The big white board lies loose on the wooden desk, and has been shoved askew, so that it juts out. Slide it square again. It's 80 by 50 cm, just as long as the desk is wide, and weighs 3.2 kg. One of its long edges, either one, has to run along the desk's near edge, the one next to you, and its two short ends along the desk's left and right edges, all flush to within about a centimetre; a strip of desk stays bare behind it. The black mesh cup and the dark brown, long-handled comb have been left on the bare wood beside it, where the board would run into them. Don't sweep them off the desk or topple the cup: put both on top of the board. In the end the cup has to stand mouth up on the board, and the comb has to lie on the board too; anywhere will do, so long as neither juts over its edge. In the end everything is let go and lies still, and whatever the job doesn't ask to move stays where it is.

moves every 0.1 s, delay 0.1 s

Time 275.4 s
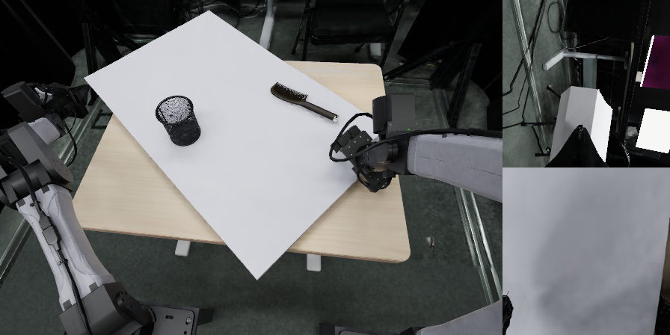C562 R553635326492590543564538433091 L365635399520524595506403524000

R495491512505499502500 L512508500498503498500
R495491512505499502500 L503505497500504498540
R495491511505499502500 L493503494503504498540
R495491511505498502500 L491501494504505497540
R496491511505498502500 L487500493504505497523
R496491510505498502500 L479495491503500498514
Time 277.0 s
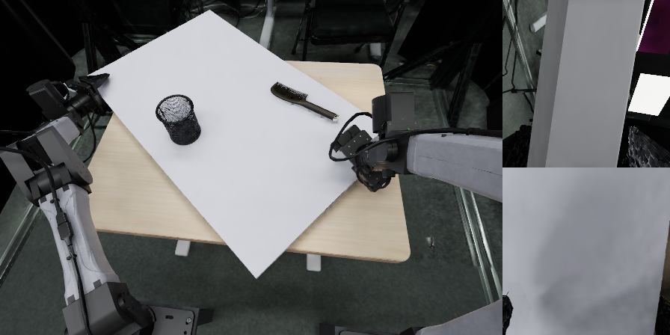C562 R553634326492590544564538433091 L381638404541519589503402519062

R496491510505498502500 L467495500502487504500
R496491510505498502500 L468496500502487504500
R496492510505499502500 L469496500502488504500
R496491511505499502500 L469496500502488504500
R496492510505499502500 L469496499502488504500
R496491510505498502500 L469496499502488504500
R496491510505498502500 L469496499502488504500
R496491510505498502500 L469496499502488504500
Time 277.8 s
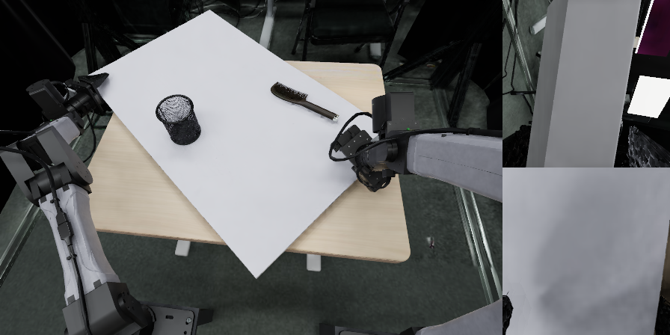C562 R553634327492590544564538433091 L381638404539519590503402519062

R496491510505499502500 L471497498501489503500
R496492510505499502500 L475498497500491502500
R496491510505499502500 L478499496500493501500
R496492510505498502500 L485497497500496501500
R496491510505498502500 L488496496
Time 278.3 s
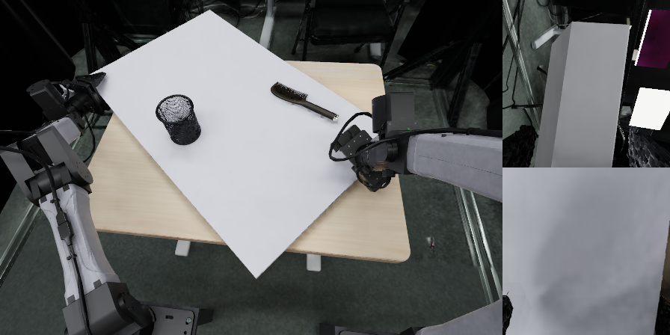C562 R553634327492590544564538433091 L377638406532519593504402519062

R496491510505498502500 L490496496
R496491510505499502500 L494496497
R496491510505499502500 L498494500
R496491510505499502500 L501494501
R496492510505498502500 L503495502
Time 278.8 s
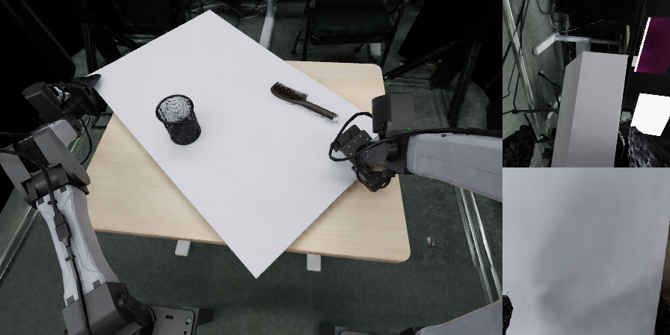C562 R553634327492590544564538433091 L374639404529519594503402519062

R496492510505498502500 L503494502
R496491510505498502500 L502494502
R496492510505499502500 L502495502
R496491510505499502500 L503495502
R496491510505499502500 L502495501
R496491510505498502500 L501495501
R496491510505498502500 L500495501
R496491510505498502500 L501495501
R496492510505499502500 L500495501
R496491510505499502500 L500496500
R496491510505499502500 L500496500
R496492510505498502500 L501497500
R496492510505498502500 L501497500
R496491510505498502500 L501498500500500500492
R496491510505499502500 L501497500500500500492
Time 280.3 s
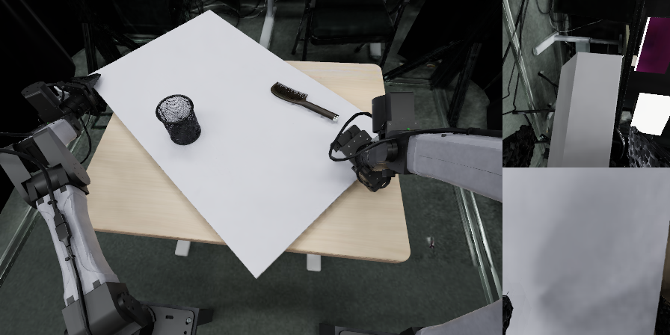C562 R553634327492590544564538433091 L374638404529519594504402519060

R496491510505499502500 L500497500500500500484
R496491510505499502500 L500498500500500500484
R496492510505498502500 L500497500500500500484
R496491510505498502500 L500497500500500500484
R496491510505498502500 L500498500500500500484
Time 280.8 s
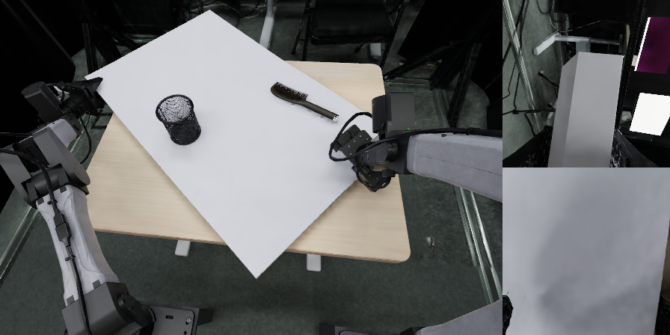C562 R553634327492590544564538433091 L374638404529520594504402519034

R496491510505499502500 L500495500501500499484
R496491510505499502500 L500496501500500498484
R496492510505499502500 L500496500499500497492
R496492510505498502500 L500496500499500497492
R496492510505498501500 L500496500499500497492
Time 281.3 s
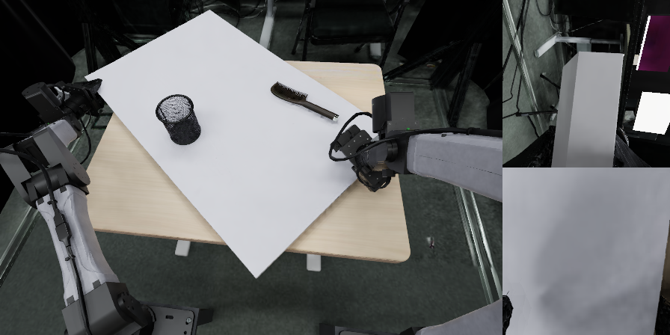C562 R553634327492590544564538433092 L374639404529519594507402518031

R496492510505498502500 L501496501499500497490
R496492510505499502500 L501496501499500497490
R496492510505499502500 L500496500499500497490
R496492510505499502500 L500496500499500497490
R496492510505498501500 L500497500499500497490
R496492510505498501500 L501497501499500497490
R496492510505499502500 L501497501
R494490515507498502500 L502499494498501496490
R492488521508498503500 L503502488497501495490
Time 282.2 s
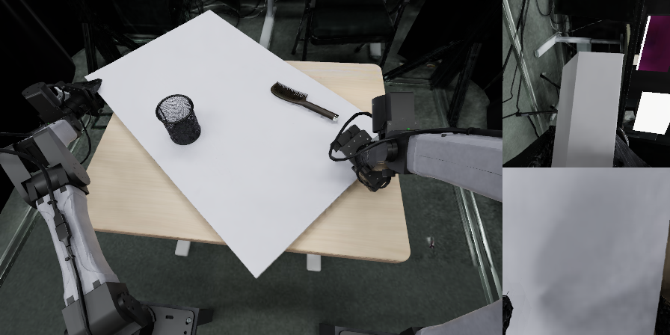C562 R553634327492590544564538433092 L374639404529519594507402518031

R493488521508496503500 L504504478496501493490
R494489521507494503500 L506506472495502492490
R493489520507492505500 L505506467495501492490
R493489518506490505500 L506506464495501493490
R494490517506488506500 L506507462496500493490
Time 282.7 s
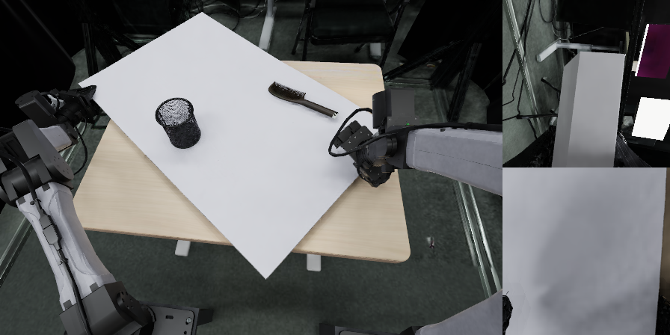C562 R555634330495589545565537434092 L371638396524520595505402519031

R493491515505487506500 L507507462496500493490
R492491513504487506500 L507507462497500493490
R490492512503486506500 L508507462497500493490
R489493510503486507500 L508506461497500493490
R488493509502485507500 L508506461497499493490
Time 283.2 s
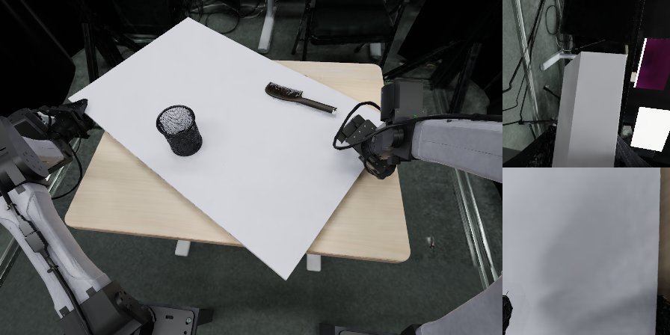C562 R558633334493588546570537440092 L368639382515520597503402520031

R487494507501485508500 L508506461497499494490
R486495506500485508500 L508506461498499494490
R486497504500485508500 L509507462498499494490
R485498502499485508500 L510508462498499494490
R485499501498485508500 L510507462498499494490
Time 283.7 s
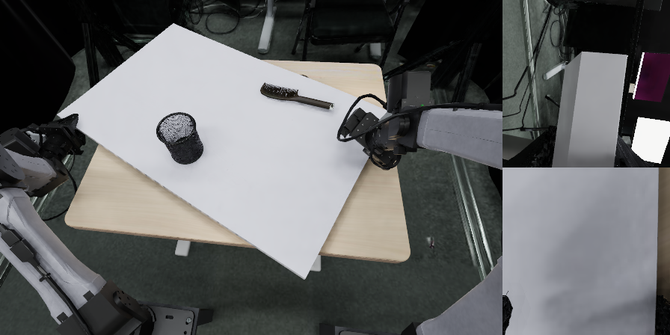C562 R559632338489588547576538447092 L366638368507521598501402521032

R485500500498486508500 L511508462499499494490
R484500499497486508500 L511508462499499494490
R484501497497486508500 L511508461499499494490
R483501496497486508500 L512509463499499493490
R483502495496486508500 L513509467499499494490
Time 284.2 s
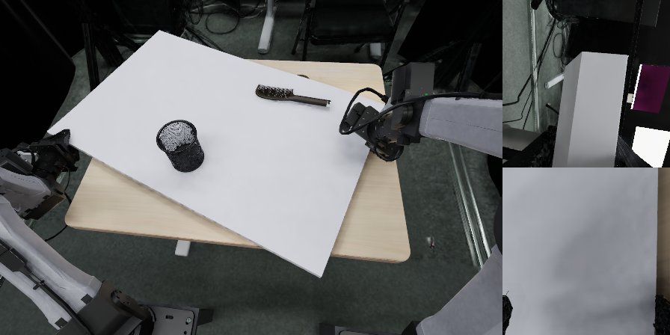C562 R559632342485587546581538454092 L365638354499521598499402521032

R483503493496487508500 L513509472499500494490
R483504492496489509500 L514509477499501494490
R483504490496490509500 L514509480499501494490
R483505490495490509500 L515509482499502494490
R483505490495490509500 L514509483499502494490
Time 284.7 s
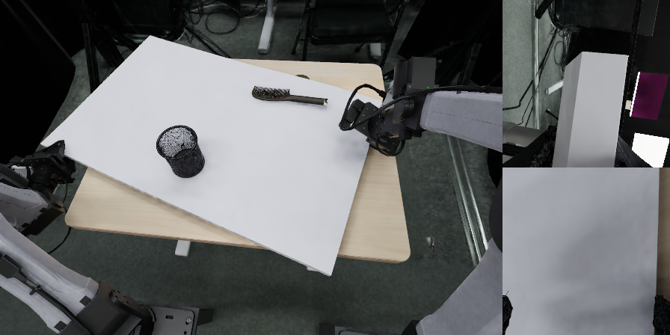C562 R559631345483587546583538460092 L364638346494521598498402521032

R483505489495491509500 L514509486499502494490
R483506488495492509500 L512508488499502495490
R483506488495492509500 L510507489500501496490
R483506488495492509500 L508506489500500496490
R483506488495492509500 L508506490500501496490
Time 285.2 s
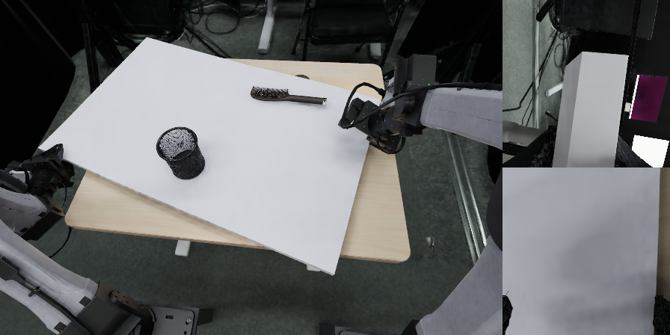C562 R559631345481587545584538462092 L364638343492521597497402521031

R484506488495493508500 L509506491500501496490
R484506487495494508500 L509506492500501496490
R484506487495494508500 L509506492500501496490
R484506487495494508500 L509505493500501496490
R484506487495495508500 L509505493500501496490
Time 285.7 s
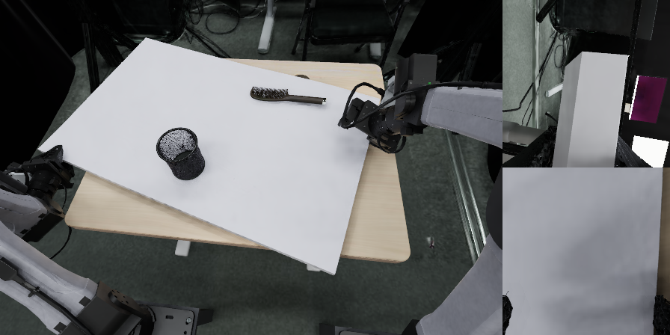C562 R559631345480587545585538464092 L364638342491521597497402521031

R484506487495495508500 L508505495500502496490
R484506487495495509500 L508505498500502496490
R484506487495495508500 L507504499500502497490
R484506487495495508500 L507504500500502497490
R484506487495495508500 L506504500500502497490
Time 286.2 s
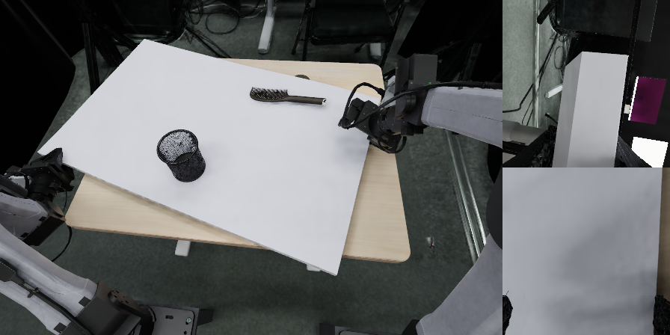C562 R559631345480587545585538464092 L364638340490521597497402520031

R484506487495495508500 L505503500500502497490
R484506487495495508500 L505503500500502497490
R495506495492496505500 L502502501500501499530
R507506502490497502500 L501500501500500501530
R507507501491497502500 L497497502501500509530
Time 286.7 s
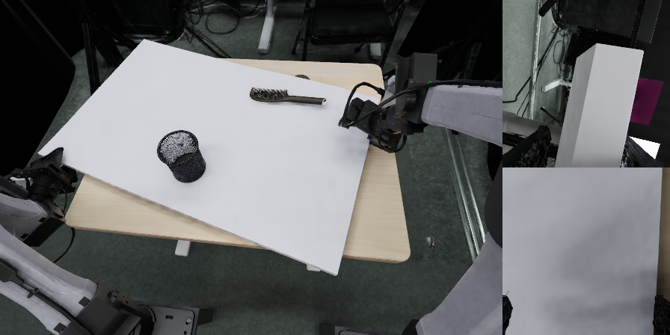C562 R559631346479588543585537464092 L366639340495521598486403520051

R506509495494497502500 L488499502500496517512
R504511486494498502500 L476501492499498524510
R503512485494498501500 L466501482498500529505
R503512485494499501500 L457496475498503534507
R503512485494499501500 L447491471499505539505
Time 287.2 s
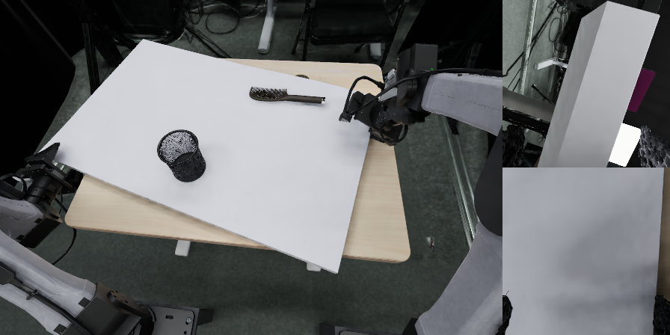C562 R560631350478589541586537465092 L368637337504520598479404520077

R503512485494499501500 L456489481500509544505
R503512486494499501500 L471492492499513546500
R503512485494499502500 L484496501498515546500
R503512486494499502500 L489498505498516546500
R503512486494500501500 L488497506499515547505
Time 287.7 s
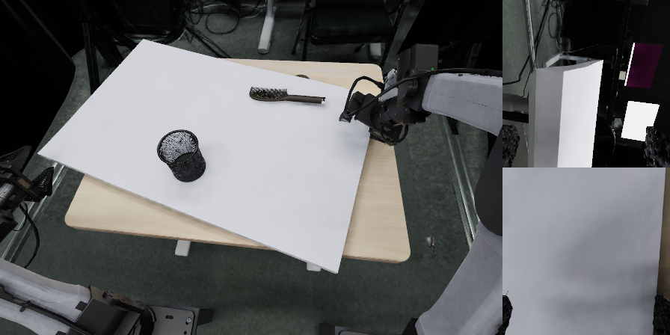C562 R560631349477588541586538466092 L359629331514518597503402518083

R502512486494500500500 L488497506499515547505
R502511487494501500500 L489499506499516547505
R502511487494501500500 L490500507499517547500
R501510488494501500500 L492502508499519548500
R501507490495502499500 L495502510499521549500
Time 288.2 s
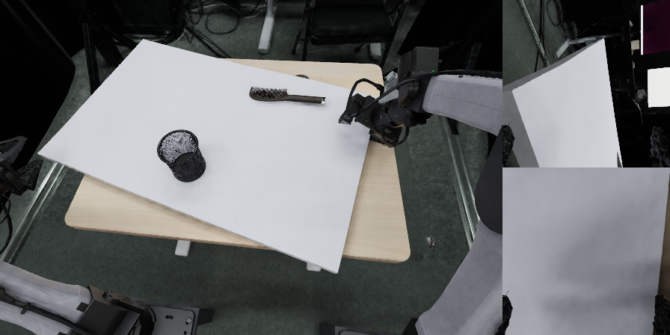C562 R560632348475589539586539467092 L358622333526522594530406514090

R503503495497502499500 L498504512499524550505
R504499499 L500507514499526551505
R505497502 L502512514499527551500
R504497502 L503521513498528550500
R504497502 L505532513496529550500
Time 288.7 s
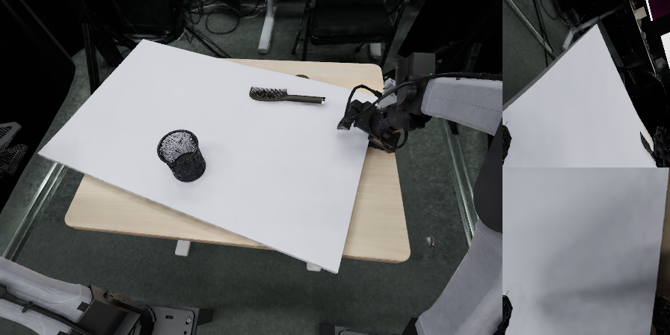C562 R559634345474590535586538465092 L357612337535527590556417503094

R504497503 L505543513494529549500
R503497503 L507552512493530547500
R503497503 L508555511492530546500
R503497503 L506554505493526539500
R502497503 L505554501493523535500
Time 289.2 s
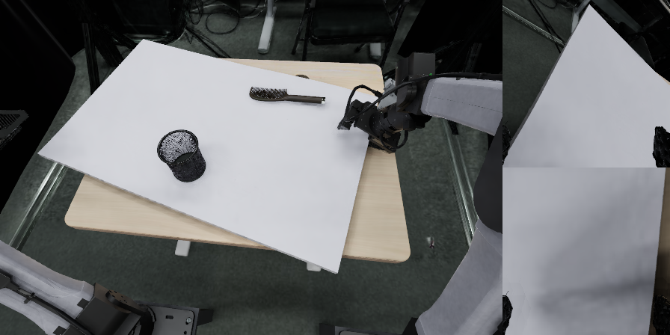C562 R559634345475590535585538464092 L359609345543539581579441487094

R501497503 L502555497493521531500
R501497503 L498555498494520530500
R501497502 L497553499495519529500
R500497503 L499552499495519528500
R500497502 L499551499495519528500
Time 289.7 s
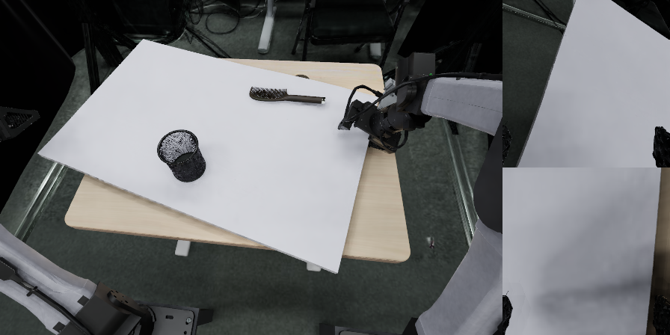C562 R560635345475590535586537464092 L361611348545548575586454477094

R500497502 L497551500495519528500
R500497502 L496551497495517525500
R500497502 L495550495495515521500
R500497502 L494550493495514519500
R500497502 L493549493496513518500
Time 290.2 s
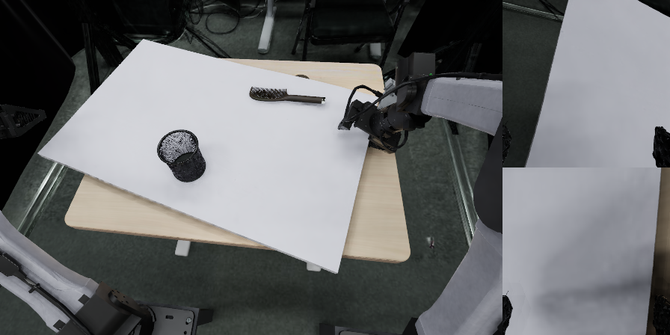C562 R560635345475590535586537464092 L363611350545554571588462472094

R500497502 L494548492496512518500
R500497502 L494547492496512518500
R500497502 L494545493497512517500
R500497502 L496539494498512515500
R500497502 L497527495500511514500
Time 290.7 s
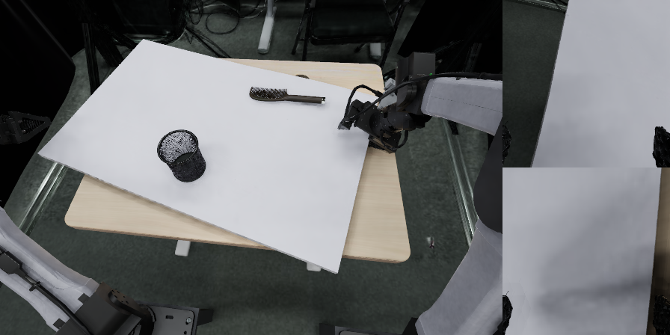C562 R560634345475590535586537464092 L362618349545558568589464471094

R500498502 L498513496502510513500
R500498501 L498502499504509512500
L498499500505507510500
L499498501505506507500
L500498500504505505500
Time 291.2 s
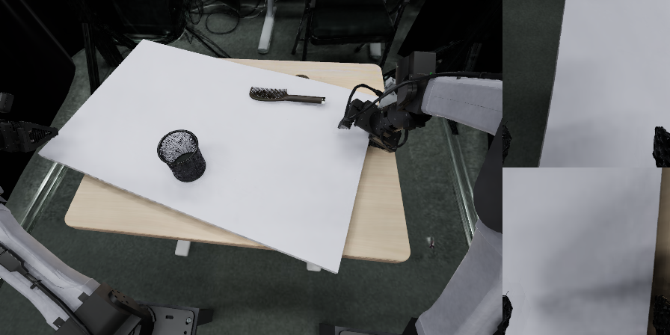C562 R560634346476590536586537464092 L361624348544563563590470467094

L500498501504503504500
L500498501502502502500
L500498500
L500498501
L500498501
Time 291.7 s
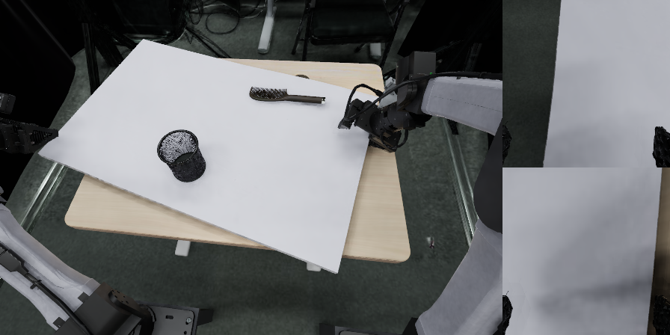C562 R560634346476590536586537464092 L361624348544563563589475463094

L500498501
L500498501
L500498501
L500498501
L500498501
L500498501
L500505500
L500513499
L501520498
L501524498
L501520499
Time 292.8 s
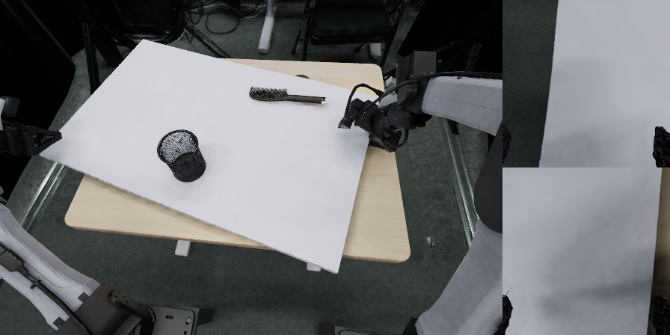C562 R560634346476590536586537464092 L362627347545563563589473463094

L500514500502499502500
L504509499502499502500
L506502498502499502500
R498500501 L506491499503499504500
R497500503500499500500 L504481501505499505500
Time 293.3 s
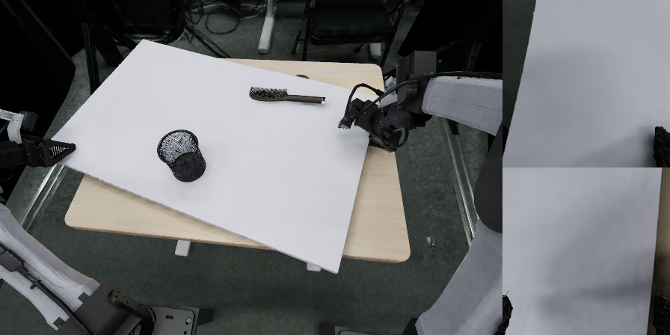C562 R560634346476590536586537464092 L366637344548563561588469463094

R497500503 L500479503505499506500
R495499504501498500500 L503480502503499502500
R493498505501498501500 L506481502502499499500
R491498506502498502500 L509482500501500497500
R489497507502497503500 L512482500500500496500
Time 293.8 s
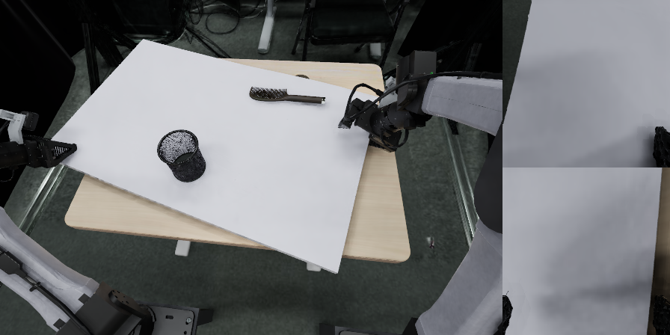C562 R560634346476590536586537464092 L366636344545564562589473464094

R486497507503496504500 L515482499499501495500
R486497507503496504500 L516482499499501495500
R487497506502497504500 L516482498499501495500
R488498505502497503500 L515482498499501495500
R488498505501497503500 L516482499499501495500
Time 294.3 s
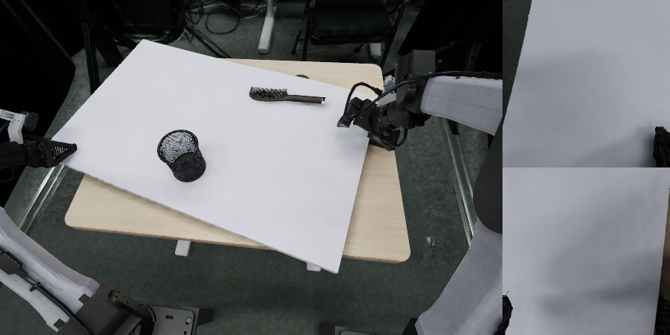C562 R559633347475590537586538465092 L366636344545564562589473464094

R488498505501497503500 L516482499499501495500
R489498505501497503500 L515482498499501495500
R489498505501497503500 L515483498500500494500
R489498505502497503500 L515482499500500494500
R489499504501497503500 L514483499501500493500
R489499504501497504500 L514485500501501493500
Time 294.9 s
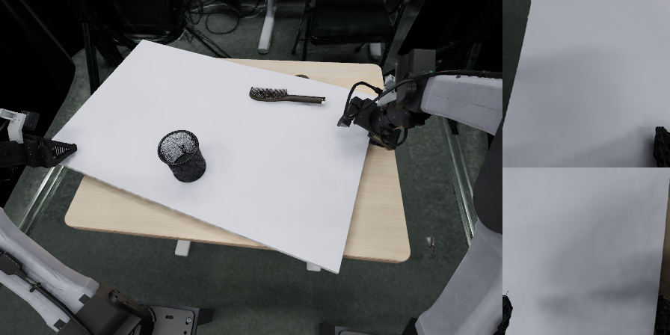C562 R559633347476590537586538465092 L367635344543566562590474464094

R489499504501497504500 L514489500501501493500
R490500504502497504500 L513492499500501493500
R490500504502497503500 L513492499500501493500
R490500504502497503500 L513492499500501493500
R490501505502497503500 L518494495498501490500
R490502506503497503500 L524495491495501487500
R491501507503498503500 L529499487493501484500
R491499508504498503500 L535503483490501481500
R491499508504498503500 L538503477490500481500
R491500507504498503500 L542503471490499481500
